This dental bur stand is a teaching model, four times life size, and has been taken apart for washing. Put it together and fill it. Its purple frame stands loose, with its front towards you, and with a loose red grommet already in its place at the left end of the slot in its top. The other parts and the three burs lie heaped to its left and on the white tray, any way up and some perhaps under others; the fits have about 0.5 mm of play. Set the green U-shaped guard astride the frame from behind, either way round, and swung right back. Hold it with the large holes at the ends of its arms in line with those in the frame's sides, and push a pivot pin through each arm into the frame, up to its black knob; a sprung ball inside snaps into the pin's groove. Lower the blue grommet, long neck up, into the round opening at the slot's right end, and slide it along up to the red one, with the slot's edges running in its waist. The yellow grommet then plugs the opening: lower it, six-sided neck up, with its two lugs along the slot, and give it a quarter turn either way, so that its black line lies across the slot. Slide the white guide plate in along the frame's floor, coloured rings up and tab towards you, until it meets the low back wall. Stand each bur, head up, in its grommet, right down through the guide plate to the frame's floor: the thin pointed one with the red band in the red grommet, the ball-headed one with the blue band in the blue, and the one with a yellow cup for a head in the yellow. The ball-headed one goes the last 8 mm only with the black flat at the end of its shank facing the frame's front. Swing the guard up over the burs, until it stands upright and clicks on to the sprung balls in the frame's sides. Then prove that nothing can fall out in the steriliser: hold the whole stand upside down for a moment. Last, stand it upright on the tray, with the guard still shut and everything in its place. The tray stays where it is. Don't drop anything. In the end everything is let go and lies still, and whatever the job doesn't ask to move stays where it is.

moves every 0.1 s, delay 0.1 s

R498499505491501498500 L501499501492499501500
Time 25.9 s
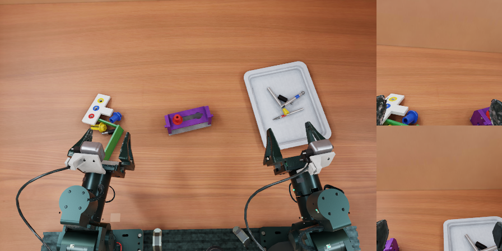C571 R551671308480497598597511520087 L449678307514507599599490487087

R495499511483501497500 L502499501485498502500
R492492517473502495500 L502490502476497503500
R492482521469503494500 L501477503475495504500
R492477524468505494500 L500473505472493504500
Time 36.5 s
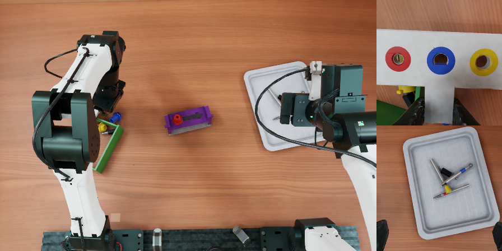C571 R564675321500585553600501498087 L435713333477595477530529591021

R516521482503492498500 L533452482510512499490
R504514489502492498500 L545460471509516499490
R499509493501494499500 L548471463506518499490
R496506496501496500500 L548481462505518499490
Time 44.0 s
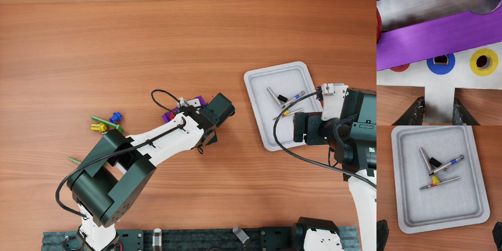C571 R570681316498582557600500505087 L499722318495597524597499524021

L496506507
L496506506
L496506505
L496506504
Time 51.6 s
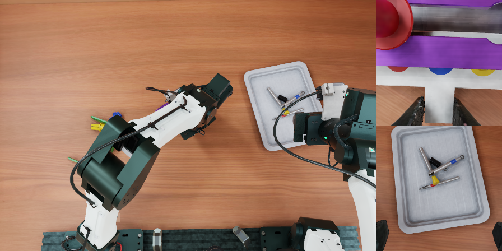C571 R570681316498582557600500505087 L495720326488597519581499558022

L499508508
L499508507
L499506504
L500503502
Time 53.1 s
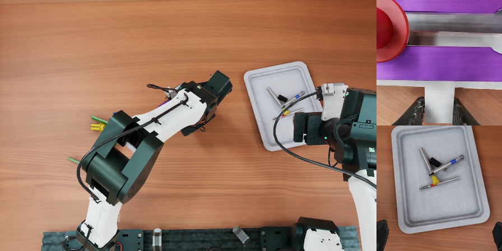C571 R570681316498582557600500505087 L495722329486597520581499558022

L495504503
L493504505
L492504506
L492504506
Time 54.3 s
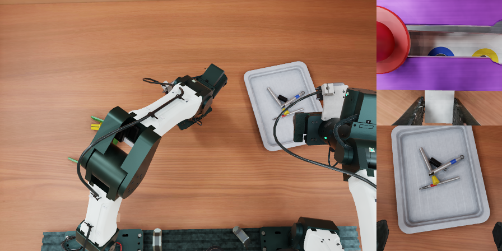C571 R570681316498582557600500505087 L493722334487597520582499558021

L495504499
L495504499
L495504499
L496504499
L496504498
L497504497
L497504497
L498504491498504500490
L499504485498509500490
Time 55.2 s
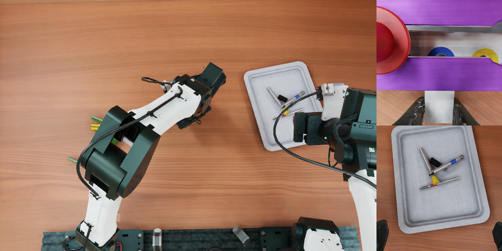C571 R570681316498582557600500505087 L492722334487597520582499558021

L500504479498513500490
L501504474498516501490
L502504471497517501490
L502504468496518501490
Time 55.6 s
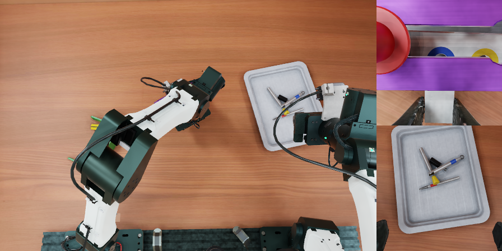C571 R570681316498582557600500505087 L492722333489597524588498548021

L502503466496518501490
L502503465495517500490
L502503468495512500490
L504502469495511499490
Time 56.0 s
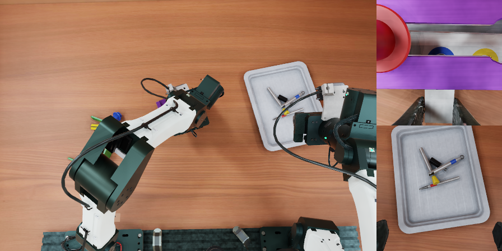C571 R570681316498582557600500505087 L492722329491596527594499534021

L505502469494512499490
L506502468494513499490
L506502470494511499490
L507502469494512499490
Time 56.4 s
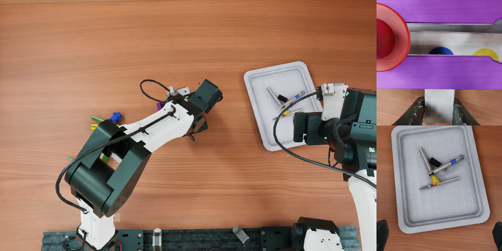C571 R570681316498582557600500505087 L492722327493596527596500528021

L507502468495513499490
L507502468495514499490
L507502470494512499490
L507502474494510499490
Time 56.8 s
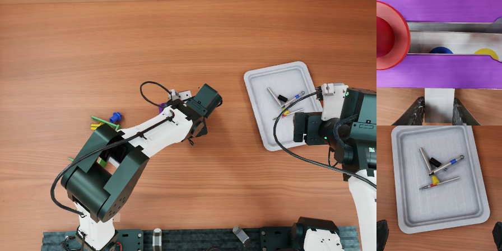C571 R570681316498582557600500505087 L492722325494596528598500521021

L507502476494508499490
L507502475494508499490
L507502476494507499490
L507502475494507499490
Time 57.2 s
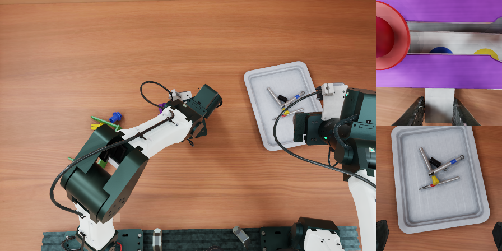C571 R570681316498582557600500505087 L492722324495596528598500519021

L506502480496506499490
L504502482496505499490
L503502487496503499490
L502502492497501499490
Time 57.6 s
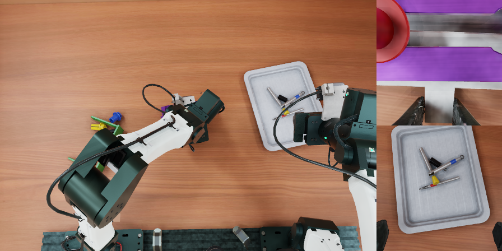C571 R570681316498582557600500505087 L494722321497596526599500515021

L501502493
L501502493
L501501497499500500490
L500500501500499500490
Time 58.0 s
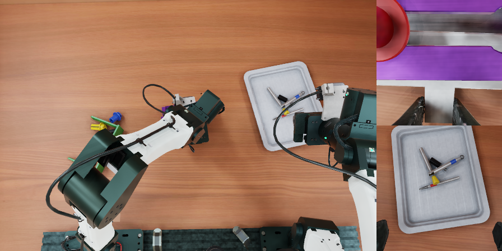C571 R570681316498582557600500505087 L494722320497597526599500514021

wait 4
L500500501500499500514
L500500502500499500511
L500500502501499500508
L499499505
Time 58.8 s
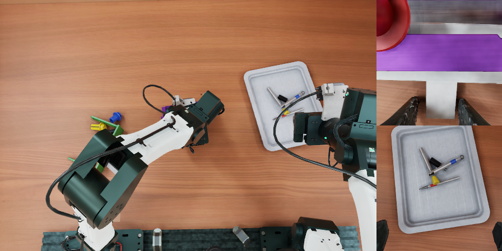C571 R570681316498582557600500505087 L494723319497597524599500513032

L499499505
L499499505
L499499505
L499499505
L500499500
L501499495
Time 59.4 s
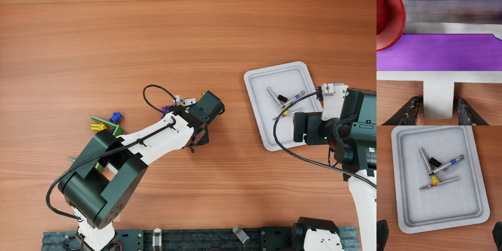C571 R570681316498582557600500505087 L495723319497597524599499513031

L501499495
L501499492
L501499489
L501499488
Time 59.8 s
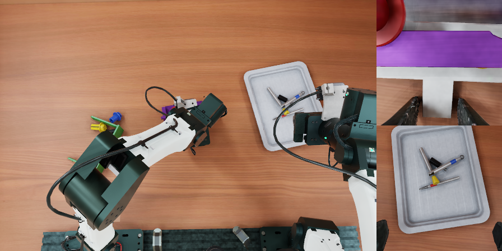C571 R570681316498582557600500505087 L495723318495596526599501514031

L501499487
L501499487
L501499487
L500499490
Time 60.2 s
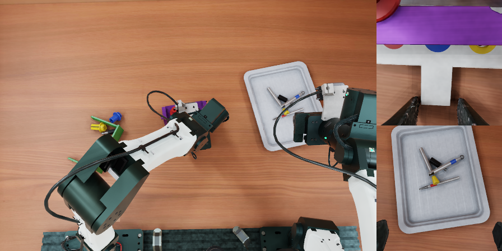C571 R570681316498582557600500505087 L495723316495596527599501514031

L500499493
L499499494
L499499494
L499499494
L499499494
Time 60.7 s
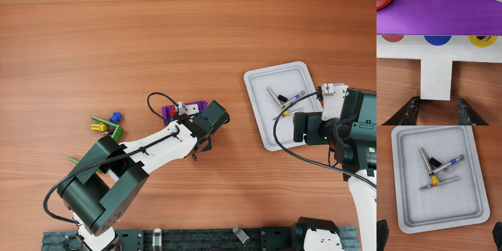C571 R570681316498582557600500505087 L495723315495596527599501514031

L499498496
L500498497
L500498499
hold
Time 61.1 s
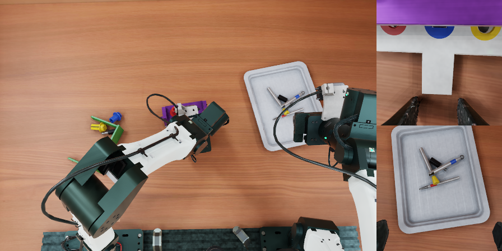C571 R570681316498582557600500505087 L495723314496596526599500514031

hold
L501498501
L501498501
L500498501
L500498502
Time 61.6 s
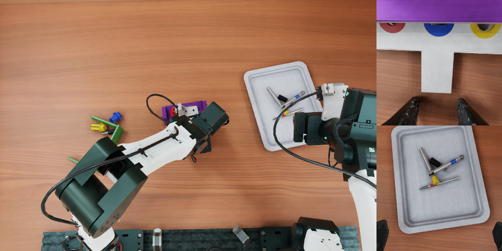C571 R570681316498582557600500505087 L496723313497597525599500514031

L500498502
L500499502
L500499502
L500499502
L500499502
L500499502
L500499502
L500499502
L500499502
L500499502
L500499502500500500477
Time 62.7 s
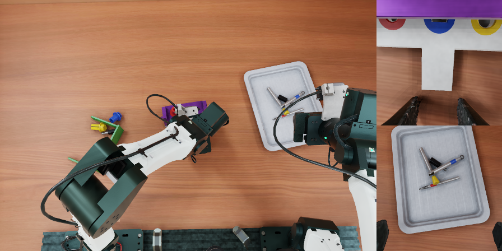C571 R570681316498582557600500505087 L496723313497597525599500514031

L500499502500500500477
L500499501500500500490
L500499502
L500499502
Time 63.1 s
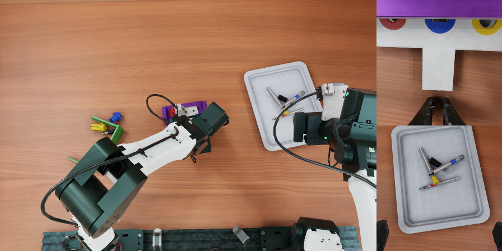C571 R570681316498582557600500505087 L496722313497597525599500514006

L501499501
L501499501
L501499501
L501499501
L501499501
L501499501
L501499501
L501499501
L501499501
L501499501
L501499501
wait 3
L500500503
L499500507
L498501509
L496502510
L495505509
L495506509
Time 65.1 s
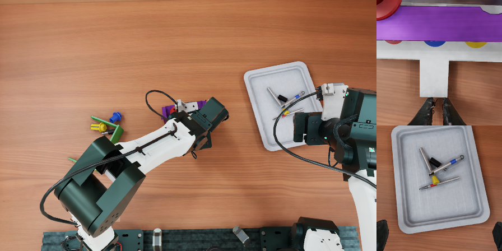C571 R570681316498582557600500505087 L496720316498596527599498514006

L495508505497501502500
L495510504497501502500
L495512504496501502500
L496512504496500502500
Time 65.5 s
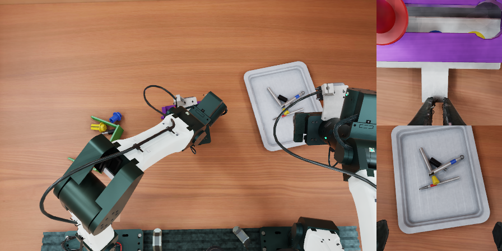C571 R570681316498582557600500505087 L495719319498596527599498514006

L497511501497501502500
L497512499497501502500
L496512498497501502500
L496512498497500502500
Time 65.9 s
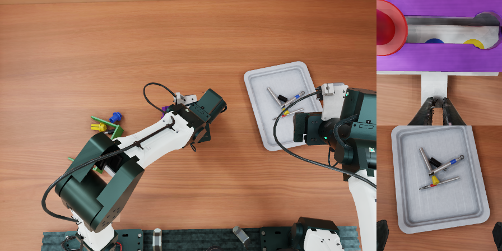C571 R570681316498582557600500505087 L495719320498596527599498514006

L496512498497500502500
L496512498497500502500
L497508498
L498506499
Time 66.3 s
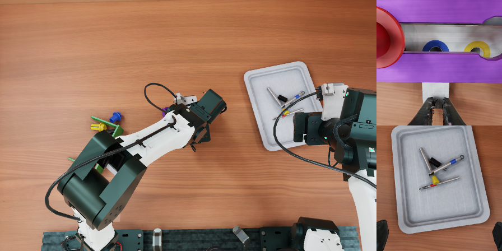C571 R570681316498582557600500505087 L495721320497597526599499514006

L498506499
L499504498
L500501498499500500500
L501499499
L502497499500500500500
R490503505497490500483 L502496499
R481508509494480501483 L502494500
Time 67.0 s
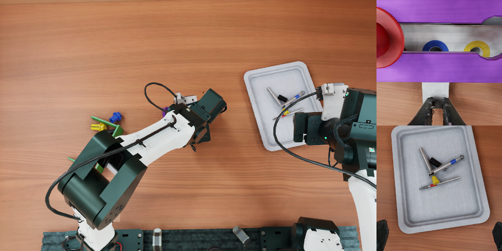C571 R570682316497582557600500505083 L495720320497597526599500514006

R467512516492467503491 L502493499
R458510521493458505500 L502492499
R450509523496451508500 L502492496
R445509522498448510500 L502492493
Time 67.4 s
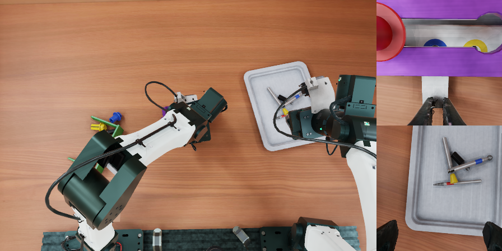C571 R563688320481588543595505531071 L495720320496597525599500514006

R443510520501447514500 L503493489
R441510520504447517500 L503494485500499500500
R441511519507448522500 L503498486
R441511517510449525500 L503503488
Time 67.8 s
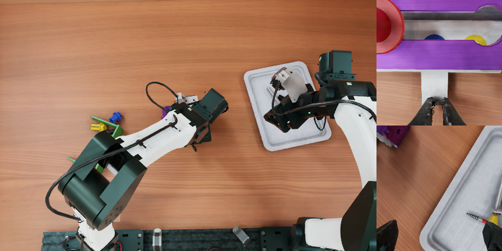C571 R548695327454586522568519571071 L496720319496597525599501513006

R441512516514452530500 L500503491
R441513516516455533500 L499502492
R442515515519461537500 L499501492
R444516515521465540500 L499501492
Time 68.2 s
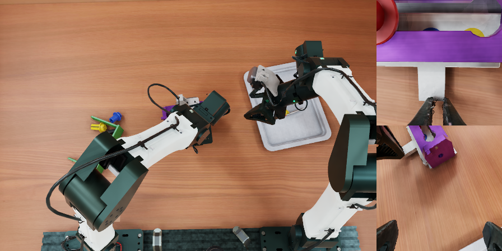C571 R533704332428569499523526594071 L496720318496597525599501513006

R451515513521473539500 L499501492
R458513513522480538500 L499502492
R467507510519487532500 L499500493
R474504509516492527500 L500498497
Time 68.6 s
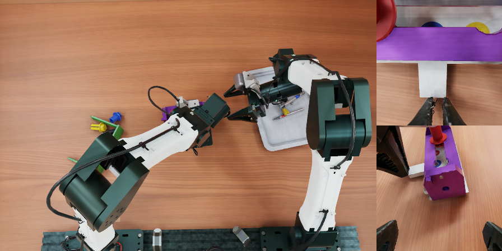C571 R520713336411543485490514599071 L496721317495597524599501514006

R482498506511495518500 L501495501
R487495504507498512500 L502494502
R491494503505499508500 L502494502
R492496502502499506500 L501497502
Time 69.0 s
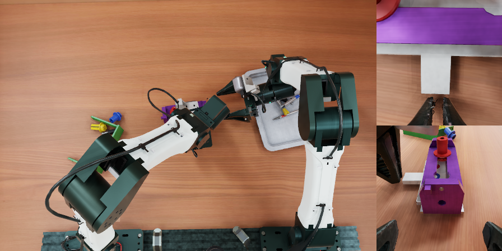C571 R517714337406530484484502599071 L496721316495597524599501515006

R492497501501499505500
R492498501500499504500
R494500499
R497501499
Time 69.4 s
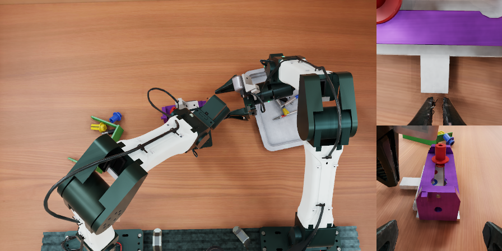C571 R515713338405527484483499599071 L496721316496597525599501515006

hold
hold
hold
hold
